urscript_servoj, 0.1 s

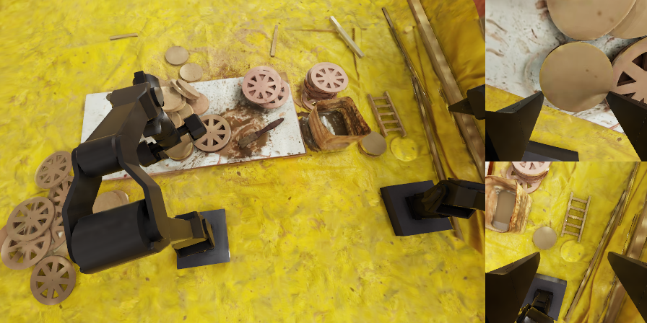R joints -18 66 70 -79 -9 -32, 212 -351 210, 28 8 -96, 25 -97 0, 86. L joints 9 91 54 -53 0 -15, 253 350 51, 0 -1 -100, 42 -91 1, 76. Camera 14 189 609, 30 -3 -95, -13 -99 -1
servoj([-0.3211, 1.1598, 1.2218, -1.3796, -0.1635, -0.5536]) # right
rq_move(0) # right
servoj([0.1652, 1.5820, 0.9482, -0.9296, 0.0050, -0.2661]) # left
rq_move(30) # left

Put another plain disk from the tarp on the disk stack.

rq_move(1) # right
servoj([0.1659, 1.5837, 0.9489, -0.9294, 0.0050, -0.2647]) # left
rq_move(148) # left
